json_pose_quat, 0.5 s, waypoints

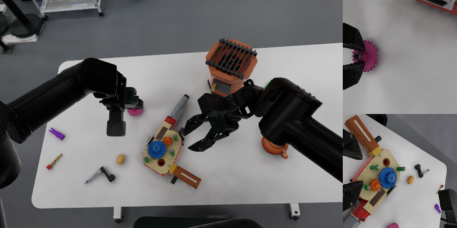R 409 18 110, -21 68 -71, 95 30 1, 39. L 568 219 29, 26 -1 -97, 3 100 -1, 21. Camera 155 -3 854, 42 9 -90, 3 -100 -9
{"right": {"position": [0.409, 0.018, 0.110], "rotation": [0.307, -0.547, -0.744, -0.230], "gripper": 0.039}, "left": {"position": [0.568, 0.219, 0.029], "rotation": [0.129, 0.012, 0.992, -0.004], "gripper": 0.021}}

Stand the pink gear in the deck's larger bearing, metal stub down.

{"right": {"position": [0.407, -0.014, 0.100], "rotation": [0.309, -0.548, -0.743, -0.229], "gripper": 0.040}, "left": {"rotation": [0.130, 0.012, 0.991, -0.004], "gripper": 0.000}}
